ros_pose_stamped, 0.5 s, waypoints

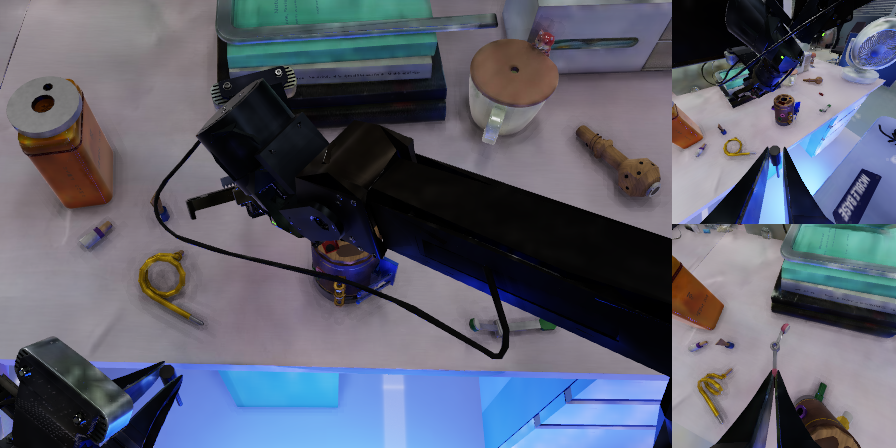R 368 75 123, 62 25 -74, 35 -94 -2, 4. L 136 136 197, 76 -55 -34, -58 -81 1, 11. Camera 6 3 682, 48 1 -88, 0 -100 -1
right_pose: {position: {x: 0.3679, y: 0.0747, z: 0.1227}, orientation: {x: -0.920, y: -0.162, z: -0.350, w: 0.073}}
right_gripper: {position: 0.0041}
left_pose: {position: {x: 0.1364, y: 0.1365, z: 0.1973}, orientation: {x: 0.781, y: -0.246, z: 0.546, w: 0.179}}
left_gripper: {position: 0.0105}

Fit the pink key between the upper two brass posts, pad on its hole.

right_pose: {position: {x: 0.2729, y: -0.0118, z: 0.1458}, orientation: {x: -0.791, y: -0.495, z: -0.305, w: 0.193}}
right_gripper: {position: 0.0000}
left_pose: {position: {x: 0.1363, y: 0.1362, z: 0.1972}, orientation: {x: 0.781, y: -0.247, z: 0.546, w: 0.179}}
left_gripper: {position: 0.0037}
